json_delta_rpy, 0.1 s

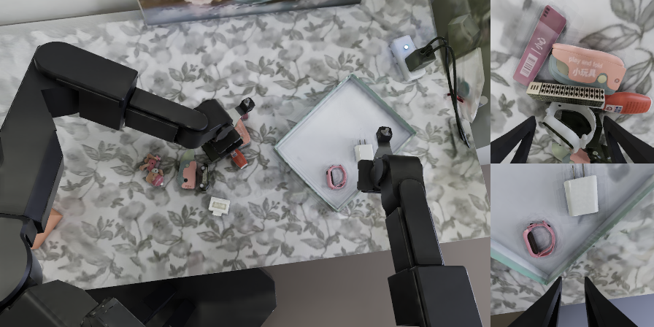R 545 -175 100, 1 -1 -100, 58 -81 1, 25. L 404 175 40, 0 1 -100, -19 -98 -1, 74. Camera 277 -22 947, 13 11 -99, 65 -76 0

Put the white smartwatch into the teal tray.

{"right": {"position": {"x": 0.6, "y": -7.2, "z": 1.6}}}
